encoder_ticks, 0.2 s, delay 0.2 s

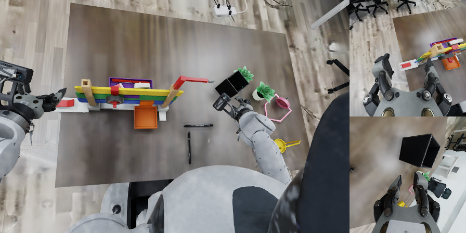R joints 88 58 -104 -128 -102 -28 75, 391 -293 120, 64 -22 -74, 62 -43 66, 32. L joints 152 -29 -142 -123 18 -7 -18, 387 411 251, 82 -24 -52, -26 -97 4, 86. Camera 141 208 875, 24 -26 -94, -6 -96 26
3044,2709,869,594,883,1728,2906,32,3778,1719,437,650,2252,1970,1847,86

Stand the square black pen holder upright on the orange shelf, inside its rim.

3091,2759,958,623,1021,1661,2974,32,3751,1779,390,733,2196,1957,1776,86
